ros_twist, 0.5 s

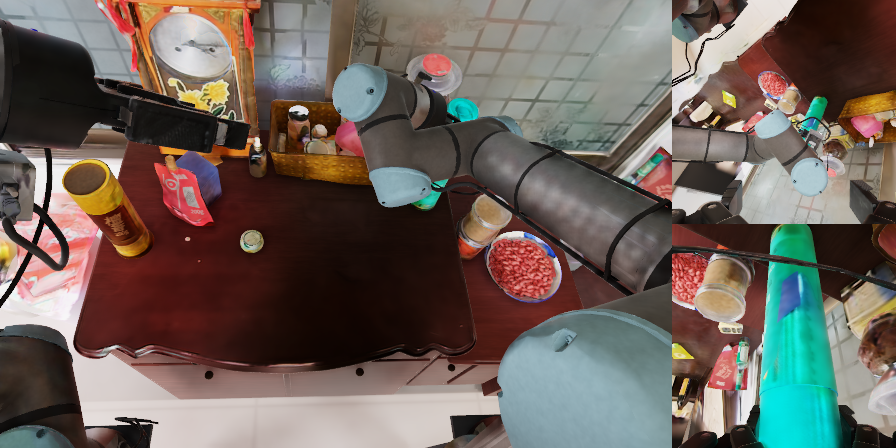R 556 -280 381, 41 -71 -57, 87 50 0, 61. L 272 90 658, 36 -72 -59, 64 65 -40, 87. Camera -10 14 959, 51 -8 -86, -3 -100 8

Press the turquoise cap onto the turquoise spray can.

right_twist: {linear: {x: 0.000, y: 0.000, z: 0.000}, angular: {x: 0.00, y: 0.00, z: 0.00}}
right_gripper: {position: 0.021}
left_twist: {linear: {x: 0.000, y: 0.000, z: 0.000}, angular: {x: 0.00, y: 0.00, z: 0.00}}
left_gripper: {position: 0.088}
